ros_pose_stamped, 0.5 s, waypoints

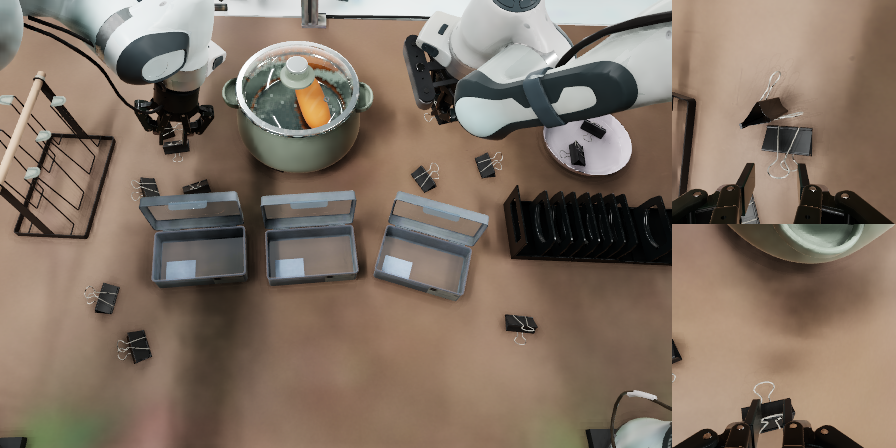R 645 -239 97, 28 6 -96, 94 20 29, 21. L 588 279 56, -6 29 -96, 17 -94 -29, 39. Camera -8 2 863, 45 -4 -89, -2 -100 4
right_pose: {position: {x: 0.6447, y: -0.2389, z: 0.0970}, orientation: {x: 0.622, y: 0.769, z: 0.113, w: 0.093}}
right_gripper: {position: 0.0212}
left_pose: {position: {x: 0.5879, y: 0.2790, z: 0.0556}, orientation: {x: -0.985, y: -0.088, z: 0.017, w: 0.146}}
left_gripper: {position: 0.0392}

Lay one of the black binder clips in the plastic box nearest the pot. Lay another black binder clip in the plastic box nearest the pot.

right_gripper: {position: 0.0000}
left_pose: {position: {x: 0.5882, y: 0.2798, z: 0.0493}, orientation: {x: -0.985, y: -0.088, z: 0.014, w: 0.148}}
left_gripper: {position: 0.0004}
